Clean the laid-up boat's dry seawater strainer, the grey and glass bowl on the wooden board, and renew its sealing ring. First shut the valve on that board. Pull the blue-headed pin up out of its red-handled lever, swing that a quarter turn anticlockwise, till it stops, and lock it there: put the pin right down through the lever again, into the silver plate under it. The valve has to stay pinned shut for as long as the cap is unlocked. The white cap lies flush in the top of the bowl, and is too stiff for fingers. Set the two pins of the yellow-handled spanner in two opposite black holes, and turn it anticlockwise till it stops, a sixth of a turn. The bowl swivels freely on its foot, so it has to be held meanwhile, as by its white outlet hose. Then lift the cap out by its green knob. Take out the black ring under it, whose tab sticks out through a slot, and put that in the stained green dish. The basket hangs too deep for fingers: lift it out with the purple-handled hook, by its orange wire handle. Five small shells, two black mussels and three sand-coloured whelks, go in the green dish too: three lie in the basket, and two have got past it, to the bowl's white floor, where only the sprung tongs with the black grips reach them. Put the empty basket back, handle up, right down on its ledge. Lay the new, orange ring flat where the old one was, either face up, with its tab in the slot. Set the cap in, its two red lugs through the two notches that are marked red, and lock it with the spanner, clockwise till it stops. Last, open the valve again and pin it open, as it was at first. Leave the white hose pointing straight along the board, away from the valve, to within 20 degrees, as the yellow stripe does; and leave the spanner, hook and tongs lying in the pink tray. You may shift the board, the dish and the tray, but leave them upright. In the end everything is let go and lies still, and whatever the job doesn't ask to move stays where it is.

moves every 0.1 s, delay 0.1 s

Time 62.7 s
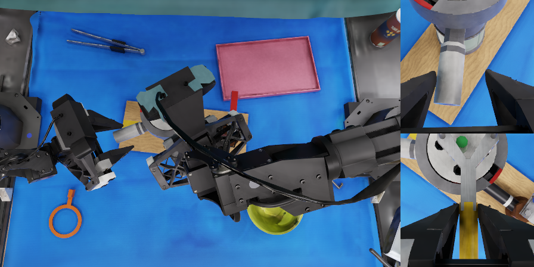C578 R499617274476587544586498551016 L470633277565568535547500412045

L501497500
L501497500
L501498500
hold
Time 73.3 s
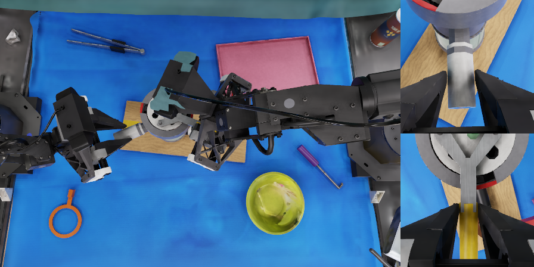C578 R505624280465593515535497594016 L470634279568567528538500407024

R504501513497484499490
R503501513497484499490
R502500513498485499490
R501501511498487499490
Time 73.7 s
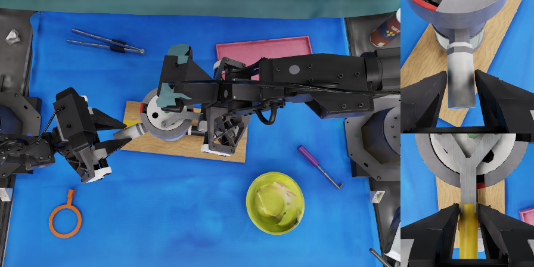C578 R507624284465593506512498599016 L470634279568567528538500407024

R501501509498490499490
R500500508498490499490
R500500508498489499490
R499500508498489499490
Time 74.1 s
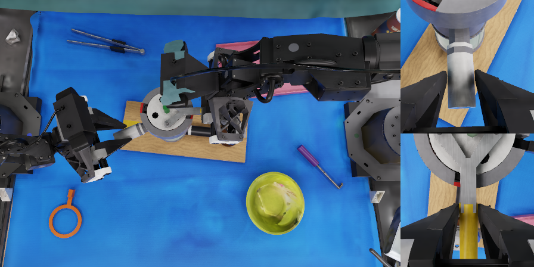C578 R507624287466594500496498600016 L470634279568567528538500407024

R498500505498494499490
R496500503
R496501501
R496500501
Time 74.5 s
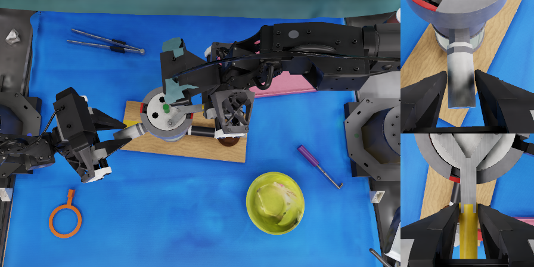C578 R508624288467594497488499599016 L470634279568567528538500407024

R496501501
R496501501
R497501501
R498500501
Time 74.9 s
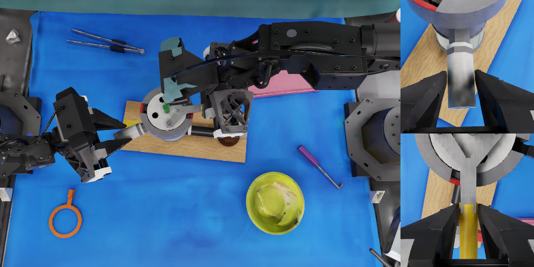C578 R507624288467594496488500599016 L470634279568567528538500407024

R499501502
R500501501
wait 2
R498490501500500501490
R495479501500500503490
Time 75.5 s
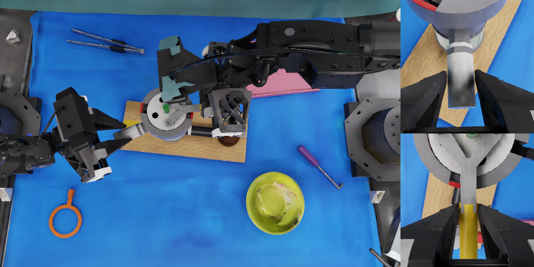C578 R507624289467594496488500599016 L470634279568567528538500407024

R498481500500500501490
R502488499
R499490494498507499490
R493488490497515499490
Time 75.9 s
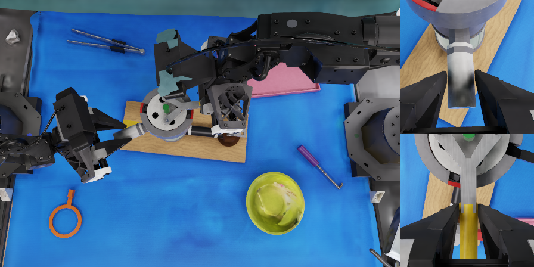C578 R506620289468595496490501599016 L470634279568567528538500407024

R491486486497520498490
R492490482497520496490
R493491485498520496490
R493490486498520496490
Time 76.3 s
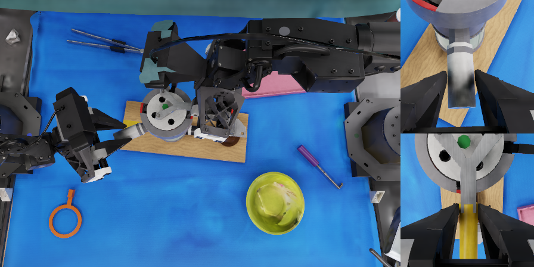C578 R504618286471596500516505599016 L470634279568567528538500407024

R493490487499521497490
R494490486499521497490
R494490484499520497490
R494490484499520497490
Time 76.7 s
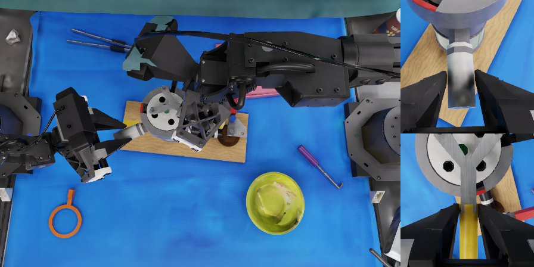C578 R502616283477597505543506590016 L470634279568567528538500407024

R494491484500521497490
R495491484500521497490
R496492484501521497490
R498493484502521497490
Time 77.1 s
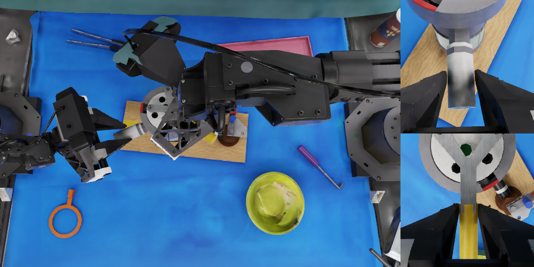C578 R500614279484598509567504574016 L470634279568567528538500407024

R498494484502521497490
R497495484502521498490
R497499486502515499490
R498502490502508500490
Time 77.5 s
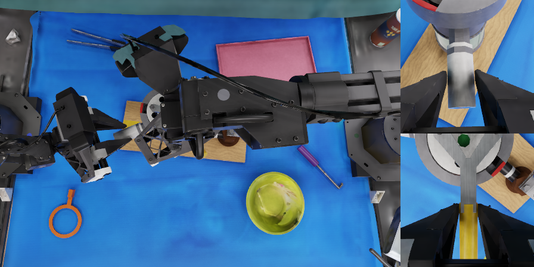C578 R498614275492599514585499553016 L470634279568567528538500407024

R498502492502505500490
R498502492502504501490
R499502492502504501490
R499501492502503501490
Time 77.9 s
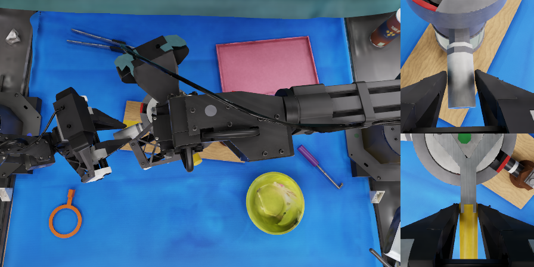C578 R497617274494599516589498546016 L470634279568567528538500407024

R499501492501503501490
R499498494
R500495494
R500494495
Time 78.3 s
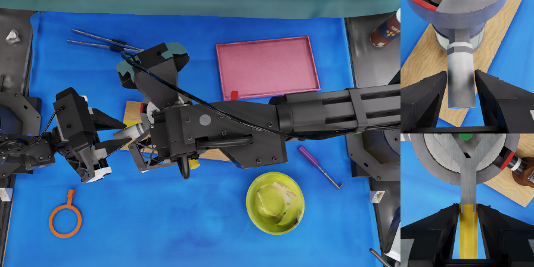C578 R497619273495599517590497543016 L470634279568567528538500407024

R500494495
R500494495
R501495495
R501495496
R501495498
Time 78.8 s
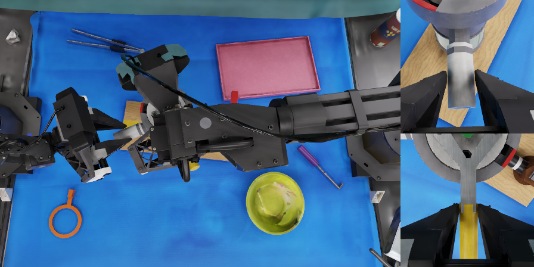C578 R497618272495598517590497543016 L470634279568567528538500407024

R501495500
R501496501
R500496500
R501496500
R501496500
R500497500
hold
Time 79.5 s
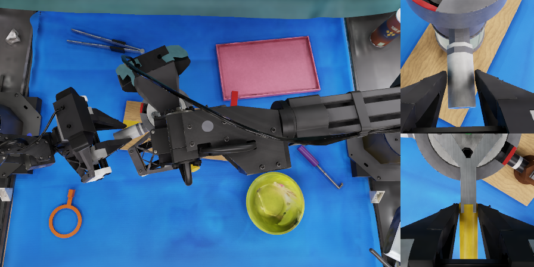C578 R497618271494598517590498544016 L470634279568567528538500407024

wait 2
R499505500501502500490
R498511500501505499490
R498511500501504499490
R498510501
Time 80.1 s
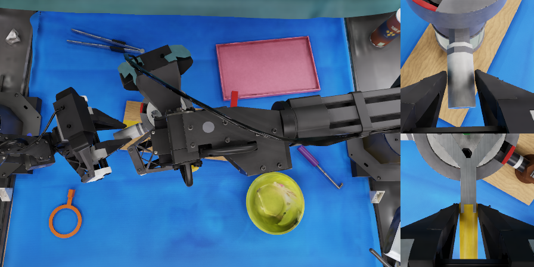C578 R497618271494598518592498540016 L470634279568567528538500407024

R498510500
R498510499
R498510499
R498511499
R499511500
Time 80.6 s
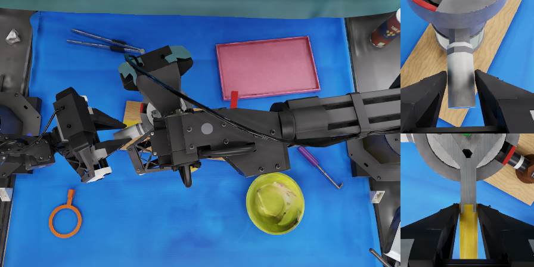C578 R497618271494598518592498539016 L470634279568567528538500407024

R500512500
R500513500
R501516500
R502513500
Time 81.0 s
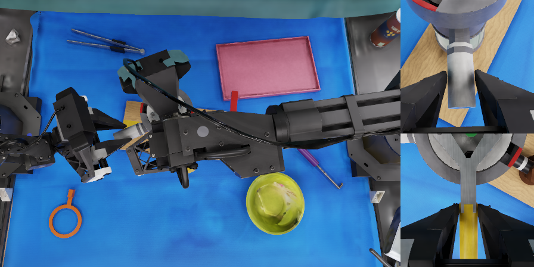C578 R496621271494598518592499539016 L470634279568567528538500407024

R503510500
R503508501
R503508501
R507508503498494497490
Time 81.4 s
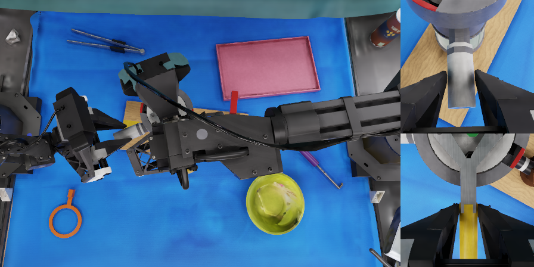C578 R496622271493598519592499539016 L470634279568567528538500407024

R510507506496488497490
R511503508494484497490
R512497509494483497490
R512497510495483497490
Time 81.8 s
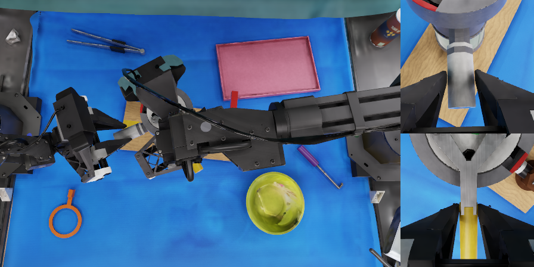C578 R498625272495599514584497553017 L470634279568567528538500407024

R511497510496483498490
R511497511497483499490
R511497511498483499490
R510497511498482499490
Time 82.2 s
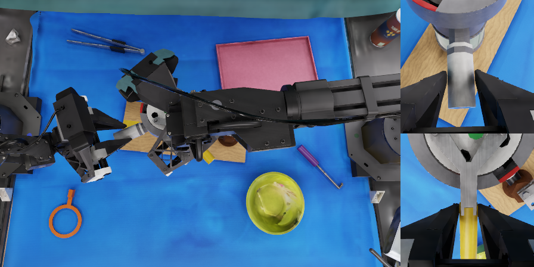C578 R501625274495599509570497571017 L470634279568567528538500407024

R510497513498482499490
R509497513498483499490
R508497514498483499490
R507498515498483499490
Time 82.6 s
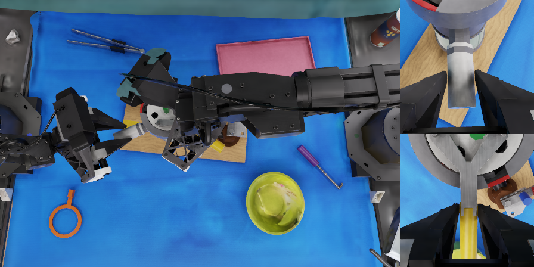C578 R504624277496600506551497586016 L470634279568567528538500407024

R507498515498483499490
R507498515498483499490
R506497515498483499490
R505498515499483499490
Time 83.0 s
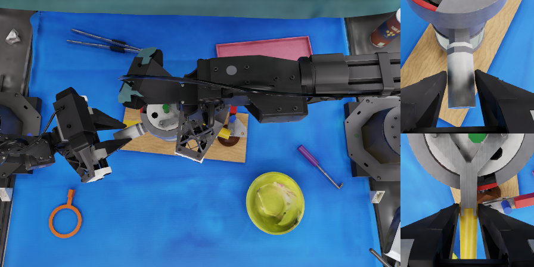C578 R506624281496600504530497595016 L470634279568567528538500407024

R505497515499483499490
R505497510499489499490
R504498510499491499490
R503498510498490500490
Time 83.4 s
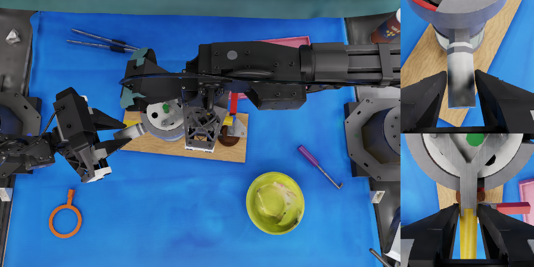C578 R506624284497600503512497599016 L470634279568567528538500407024

R503498510498489499490
R503498511499489499490
R502498511499489499490
R501498511499489499490
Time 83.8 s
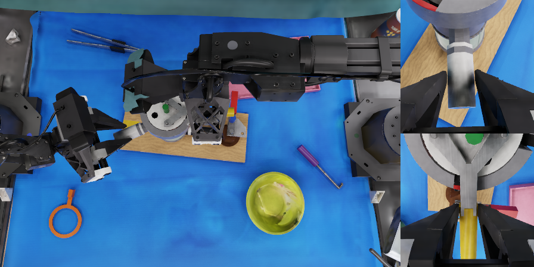C578 R507624287498600502497498600016 L470634279568567528538500407024

R500497507499493500490
R500498505
R499498503
R499498502
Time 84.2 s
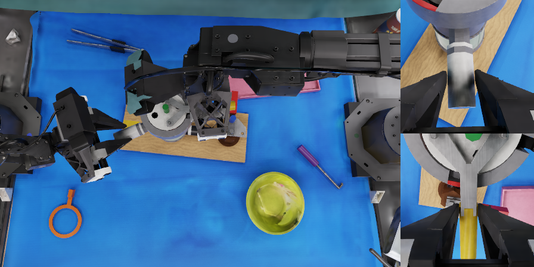C578 R508624288499600502489498599016 L470634279568567528538500407024

R499498503
R499498503
R499498502
R499499502
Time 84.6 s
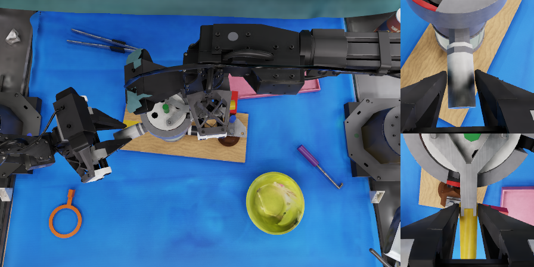C578 R507624289499600501489499599016 L470634279568567528538500407024

hold
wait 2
R497489500500500501490
R495480500500500502490
R499484500500500501490
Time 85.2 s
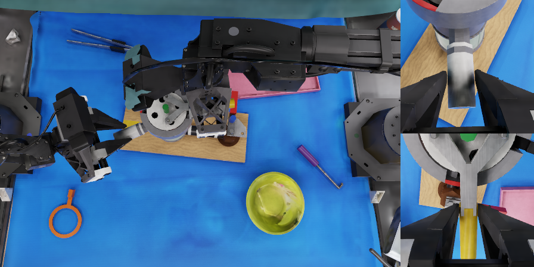C578 R507622289498600501489499599016 L470634279568567528538500407024

R504493500500500498490
R501496495498508498490
R496494491497516499490
R493495488497522498490
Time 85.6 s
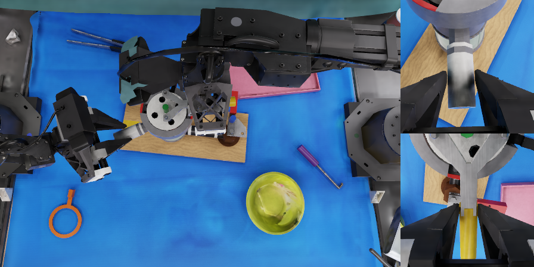C578 R506618289498600500495500600016 L470634279568567528538500407024

R494496487497523496490
R494496485497522496490
R494496484497521496490
R494496484498521496490
